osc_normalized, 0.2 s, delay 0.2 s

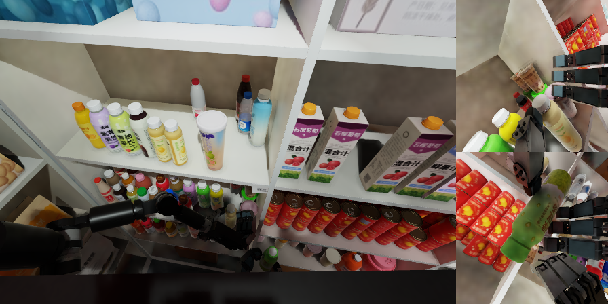R 252 -166 76, 86 -50 -10, -51 -86 -6, 27, tips -112 -60 135, -119 -122 126, -81 -124 123, -49 -130 117. L 412 -20 173, 97 -22 -5, -22 -97 -3, 52, tips -110 62 133, -115 121 137, -91 141 134, -67 158 125. Base. Camera 40 0 951, 68 -1 -74, -1 -100 0

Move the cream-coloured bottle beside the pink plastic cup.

[0.000, 0.000, 0.000, 0.000, 0.000, 0.000, 0.57, 0.000, 0.000, 0.000, 0.000, 0.000, 0.000, 0.000, 0.000, 0.000, 0.000, 0.000, 0.000, -0.034, 0.028, -0.007, -0.059, 0.122, 0.084, 0.10, 0.000, 0.000, 0.000, 0.000, 0.000, 0.000, 0.000, 0.000, 0.000, 0.000, 0.000, 0.000, 0.000, 0.000, -0.001]
